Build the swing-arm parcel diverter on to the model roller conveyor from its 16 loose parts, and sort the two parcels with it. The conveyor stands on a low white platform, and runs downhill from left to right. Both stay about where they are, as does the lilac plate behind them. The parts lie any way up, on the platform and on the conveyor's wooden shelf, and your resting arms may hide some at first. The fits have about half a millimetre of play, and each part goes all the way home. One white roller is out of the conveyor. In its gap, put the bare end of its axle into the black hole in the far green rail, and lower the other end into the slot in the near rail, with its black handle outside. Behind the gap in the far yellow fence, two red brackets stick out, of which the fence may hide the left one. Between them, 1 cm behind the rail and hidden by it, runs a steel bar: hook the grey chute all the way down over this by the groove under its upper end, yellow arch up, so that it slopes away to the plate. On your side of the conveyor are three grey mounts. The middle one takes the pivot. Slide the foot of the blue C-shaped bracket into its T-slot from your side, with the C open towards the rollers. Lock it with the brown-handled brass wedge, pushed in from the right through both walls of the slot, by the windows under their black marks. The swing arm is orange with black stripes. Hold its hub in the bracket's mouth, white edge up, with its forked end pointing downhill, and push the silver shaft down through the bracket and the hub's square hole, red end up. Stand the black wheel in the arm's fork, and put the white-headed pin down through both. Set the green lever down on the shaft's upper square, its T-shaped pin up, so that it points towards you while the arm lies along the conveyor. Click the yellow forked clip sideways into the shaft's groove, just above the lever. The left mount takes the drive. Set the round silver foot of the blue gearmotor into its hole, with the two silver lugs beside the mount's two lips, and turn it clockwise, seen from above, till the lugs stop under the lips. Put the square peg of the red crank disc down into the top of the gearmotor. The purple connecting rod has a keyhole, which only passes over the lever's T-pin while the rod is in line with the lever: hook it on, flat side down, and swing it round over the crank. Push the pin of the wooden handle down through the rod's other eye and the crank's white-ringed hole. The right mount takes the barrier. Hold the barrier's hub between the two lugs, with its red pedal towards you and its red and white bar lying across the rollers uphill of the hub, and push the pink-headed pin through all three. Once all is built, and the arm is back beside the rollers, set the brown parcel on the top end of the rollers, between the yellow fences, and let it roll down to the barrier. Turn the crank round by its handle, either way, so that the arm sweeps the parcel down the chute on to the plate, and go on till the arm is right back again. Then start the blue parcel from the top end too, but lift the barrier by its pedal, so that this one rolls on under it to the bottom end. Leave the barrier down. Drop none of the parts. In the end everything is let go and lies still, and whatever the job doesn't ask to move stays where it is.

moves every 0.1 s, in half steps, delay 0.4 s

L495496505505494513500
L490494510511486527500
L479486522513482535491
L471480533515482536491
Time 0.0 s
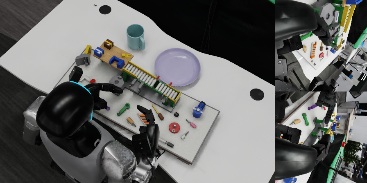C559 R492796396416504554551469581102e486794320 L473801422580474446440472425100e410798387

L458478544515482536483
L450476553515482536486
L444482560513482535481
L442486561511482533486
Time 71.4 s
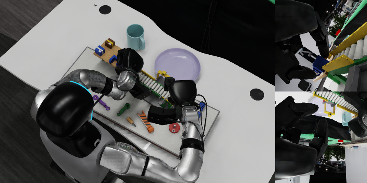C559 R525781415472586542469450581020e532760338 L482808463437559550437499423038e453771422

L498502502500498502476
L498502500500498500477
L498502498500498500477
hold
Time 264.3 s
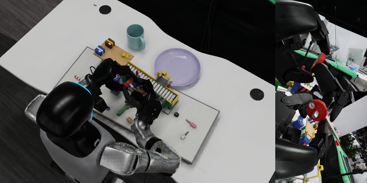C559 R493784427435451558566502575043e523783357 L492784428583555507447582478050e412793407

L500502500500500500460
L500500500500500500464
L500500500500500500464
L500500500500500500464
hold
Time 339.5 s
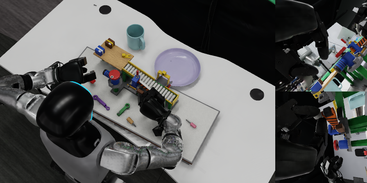C559 R514808433516520597401502516008e524780361 L453800450547552571412524540024e389766410

R504500503
R504500503
hold
hold
hold
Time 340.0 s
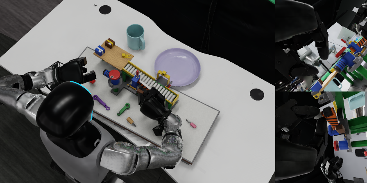C559 R514808433516520597401502516008e524780362 L453800450547552571412524540024e389766410

hold
R500500500500500502523
R500500500500500502523
R500500500500500500516
R498498500502498500511
R498498500502498500508
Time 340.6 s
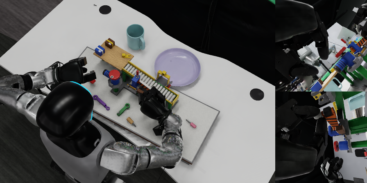C559 R514808433516521597401501516008e524779362 L453800450547552571412524540024e389766410

R498498500502500500507
R498498502500500500506
R498498500500500500505
R498500500500500500505
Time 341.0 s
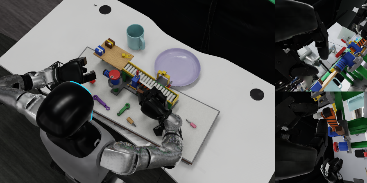C559 R514809433516521596401501516019e524779362 L453800450547552571412524540024e389766410

R500500500500500500505
R500502500500500500505
hold
R499494494 L518512483499504504500
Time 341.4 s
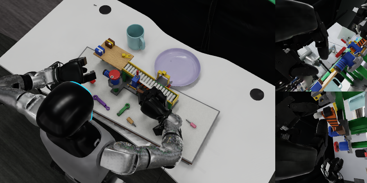C559 R514808433516521596401501516020e524780362 L453800450547552571412524540024e389766410

R496486489 L535524469500508508500
R494478482 L553534454499514514500
R490474480 L555538450498518520500
R488470479 L556540448497522522500
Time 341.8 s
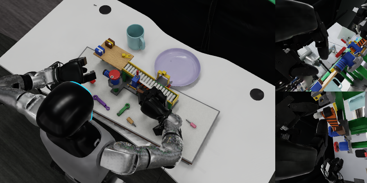C559 R514808433517521596401501517021e524779361 L453801450546553571412524540024e390767410

R489474483500500508500 L554544446495522522500
R492480488499504516500 L554546446496520520500
R498484491499508522500 L555546444496520520500
R503488495498506518500 L535532460499514514500
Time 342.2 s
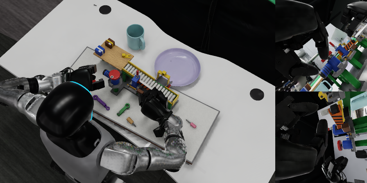C559 R514804429517521596402501518021e527776357 L463806442548557567414516548024e393772412

R507488495498508520500 L532536464499514516505
R511488494497508522500 L539542461498516518505
R511488494499510524500 L548546455496520520500
R507490497500506518500 L529536467499514516500
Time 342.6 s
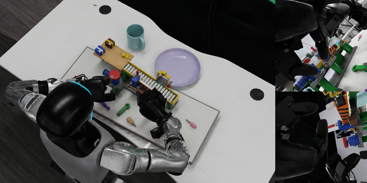C559 R514802427518524596402492520021e529775354 L472812434549563560418509557024e399778415

R511490498500506520500 L519536475499510512500
R515490497499508522500 L516536481500508508500
R515490495497508522500 L518536481499508506500
R511490496499506516500 L513528484499508506500
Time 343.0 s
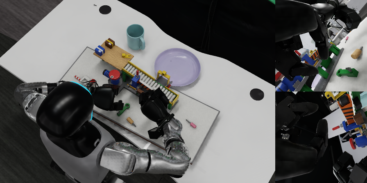C559 R515800427520527594405481525021e529774352 L479819428548569555423503564024e405782416

R513490497500508520500 L509514488500506502500e512498509
R517492497499510524500 L506504491
R517490497499510526500 L504500491
R517490497499510526500 L506498491
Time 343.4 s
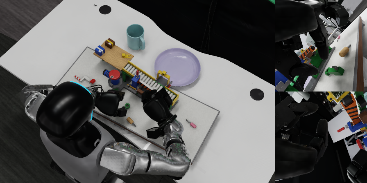C559 R518799426521530593409472529021e529774351 L481824426546571553424500566024e409784416

R515490497498510528500 L506496493
R515490499499510526500 L506496493
R511490498500510531500 L505496495
R509492498499512535500 L505496497
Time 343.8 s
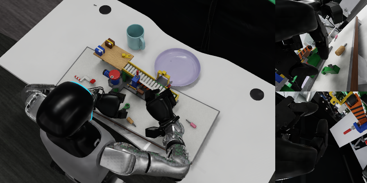C559 R521798425522535591416459536021e529774350 L481826426546571553425498567024e410784417

R506494499499510524500 L503498496
R504494501499504512500
R502496500 Le503494507
Le503494507
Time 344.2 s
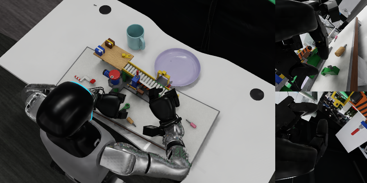C559 R523798425521539589426447541021e529775349 L482826425546571553426499567024e410784417

R500496500
R500496500
hold
hold
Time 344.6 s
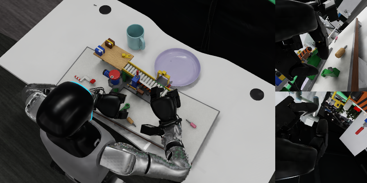C559 R523797425521542588431442544021e529775348 L482825425547571552426500568024e410784418

hold
hold
L498512500
L495520497
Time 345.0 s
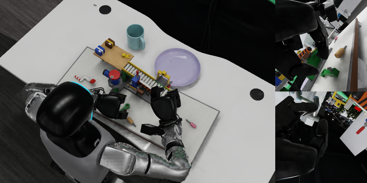C559 R523797425521541589431442543021e529775348 L482825425547571552426500567024e410784418

L495522497504500501500
L498522500
L502518502
L501520504
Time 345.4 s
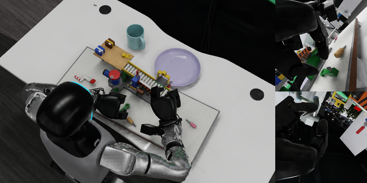C559 R523797425521541589431442543021e529775348 L482826425547571552426500567024e411784418

L503518505
L505516507
L505510505e512494511
L503506505502500500492e510492512
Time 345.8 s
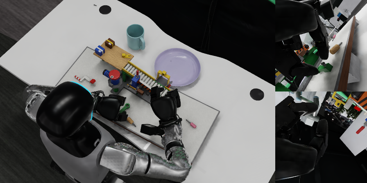C559 R523797425521541589431442543021e529775348 L482830425547571553426499567024e412785417

L500508500500500500492
L496508497500500500478
L498504500500500500480
L500502500500500500490
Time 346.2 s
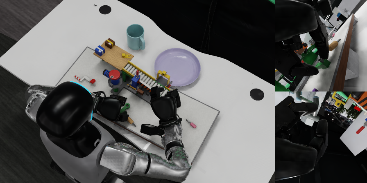C559 R523797425521541589431442543021e529775348 L483831426547570553426499567024e413786417

L500502498500500500493
L500502498500500500493
L500502498500500500493
hold
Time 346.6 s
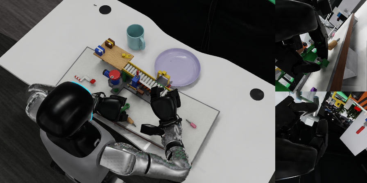C559 R523797425521541589431442543021e529775348 L482832426547570553426499567010e413785418

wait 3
L498492500
L498484500
L500466498
L504450501
L507432506
L509424506
L510406510498502498493
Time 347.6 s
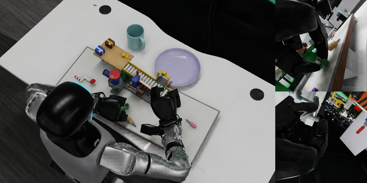C559 R523797425521541589431442543021e529775348 L482831425547571553426498567010e413784418

L512390513
L515378517496508497493
L516374520496512497493
L518376530496514499493
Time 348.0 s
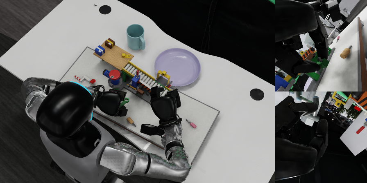C559 R523797425521541589431442543021e529775348 L482818427546570554426497567010e410777422

L519380537494514499493
L521416547494516499493
L520452549494516499493
L518474549496512499493
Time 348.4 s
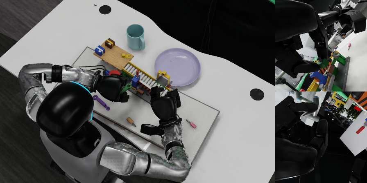C559 R523797425521541589431442543021e529775348 L485797432550570551431497572010e411767427

L514482542498508500493
L508496532500504500493
L503506523
L503506517502502498493
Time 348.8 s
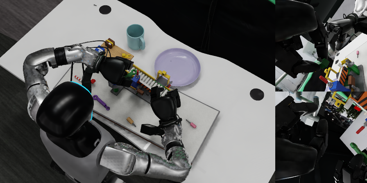C559 R523797425521541589431442543021e529775348 L489787438555571544438499578010e416760431

L505504515
L505504515
L505502513
L503502513501500496493
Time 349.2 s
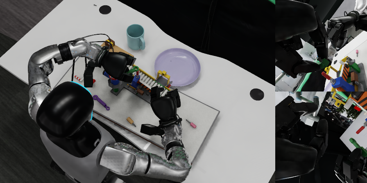C559 R523797425521541589431442543021e529775348 L490789442556572541442499581010e420759432

L503498513
L503494513
L504490509
L504488509
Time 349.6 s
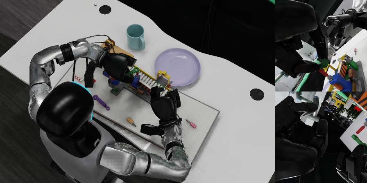C559 R523797425521541589431442543021e529775348 L491791443556572540443499582010e421760432

L505488507
L502488509
L503488507
L503488505
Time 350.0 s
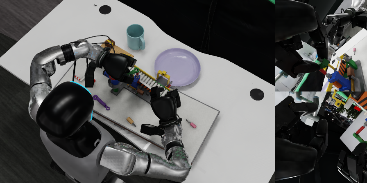C559 R523797425521541589431442543021e529775348 L491792443556572540443499582010e421761432

L501490504
L502494502
hold
hold
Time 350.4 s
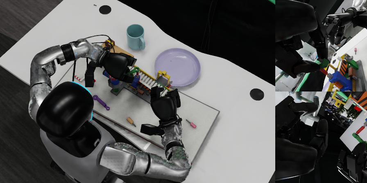C559 R523797425521541589431442543021e529775348 L491792444557572540443500582010e421760432

hold
hold
L500500498500502498493
L503502496502504498493
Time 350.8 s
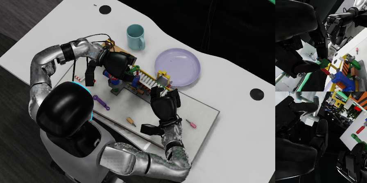C559 R523797425521541589431442543021e529775348 L491791444557571541442499582010e421760432

L503502496
hold
L500506498
L500510498
L498514498
L498516498
L498512498
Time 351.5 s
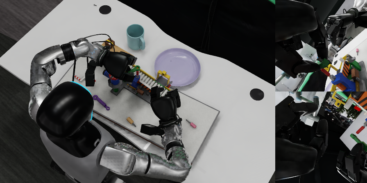C559 R523797425521541589431442543021e529775348 L491791444558570541443500582010e422760432

L498508500
L496508499
L496508499
L498506500
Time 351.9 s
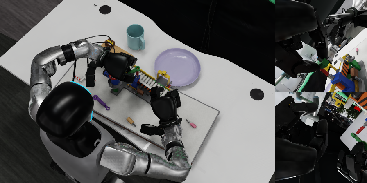C559 R523797425521541589431442543021e529775348 L492792444559570541444500583010e422761432

hold
hold
hold
hold
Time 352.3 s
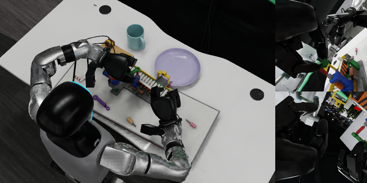C559 R523797425521541589431442543021e529775348 L491792444559570541444499583010e422761432

L500502500
L500504500
L500504500
L500506500
L500506502
L500508502
L500508502
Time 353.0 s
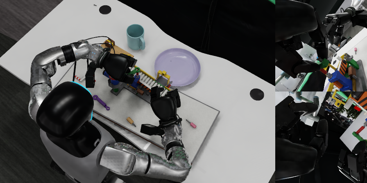C559 R523797425521541589431442543021e529775348 L491793444558570541444499583010e422761432

L500508502
L502506502
hold
hold
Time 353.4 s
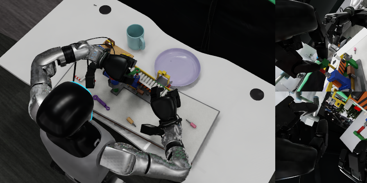C559 R523797425521541589431442543021e529775348 L491794444559570540444499583010e422762432

hold
hold
L500504500
L498508500
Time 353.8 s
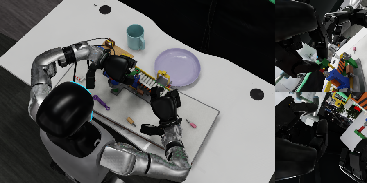C559 R523797425521541589431442543021e529775348 L491795444559570540444499583010e422763432

L498512500
L500512502
L500512502
L500512502
L500512502500502500493
L500512502
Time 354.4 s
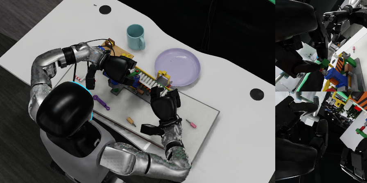C559 R523797425521541589431442543021e529775348 L491797444559570540444499583010e422763432

L498512502
L498512502
L500512502
L500514502
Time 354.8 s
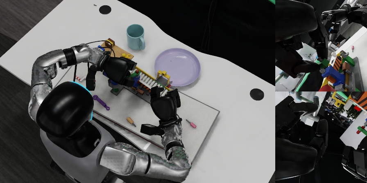C559 R523797425521541589431442543021e529775348 L491799444559570540444500583010e422764432

L498514502
L498514500
L498514502
L500514502
